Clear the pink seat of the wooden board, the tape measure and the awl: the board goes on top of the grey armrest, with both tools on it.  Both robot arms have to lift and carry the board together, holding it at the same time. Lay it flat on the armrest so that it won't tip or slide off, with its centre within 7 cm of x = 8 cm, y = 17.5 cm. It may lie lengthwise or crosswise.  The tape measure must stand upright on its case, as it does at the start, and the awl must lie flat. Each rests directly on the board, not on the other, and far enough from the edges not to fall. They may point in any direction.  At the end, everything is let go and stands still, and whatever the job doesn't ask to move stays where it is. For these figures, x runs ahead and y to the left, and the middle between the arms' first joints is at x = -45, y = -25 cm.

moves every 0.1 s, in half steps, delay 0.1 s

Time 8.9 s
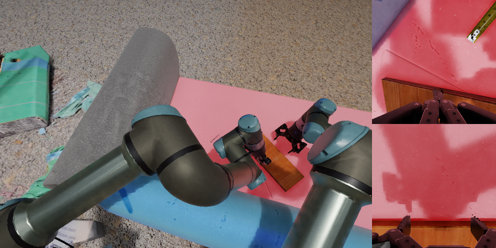C561 R622749351480597486556500417087 L590741328541589481451539578000

R498518501 L499524503496500497500
R498516501 L499522503
R498514501 L499520503
R498512501 L499518503497500499500
R498510501 L499516503
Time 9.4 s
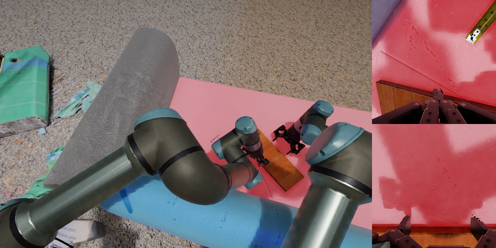C561 R622753351480597486556500417087 L590746328542588479452541577000

R498510501 L498516501
R498510501 L498514501
R498508501 L498512501499500498500
R498506501 L499510503
R498506501 L499510503
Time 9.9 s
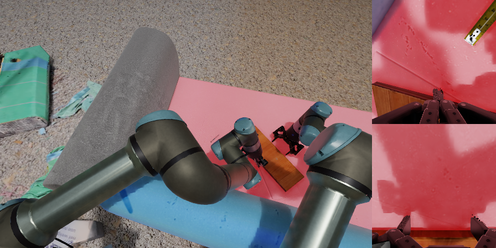C561 R621755351480597486556500417087 L590749328542588478452542577000

R498506501 L500508504
R496506500 L501508502
R496506500 L499508503
R496506500 L499508503
R496506497 L502506504
